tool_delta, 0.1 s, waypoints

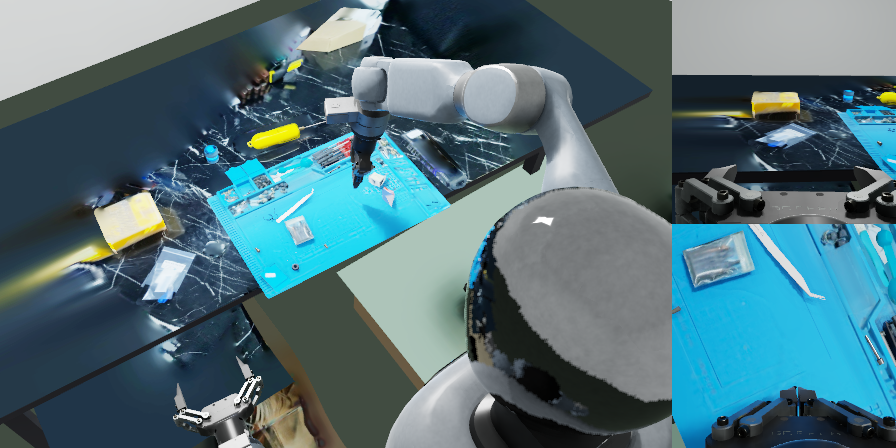R 46 1081 889, -11 99 -1, -12 0 99, 2. L -216 1015 428, -42 28 86, 90 -2 44, 103. Camera 1128, 0 81 59, 100 0 0

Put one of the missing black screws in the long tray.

R499498500500501501498
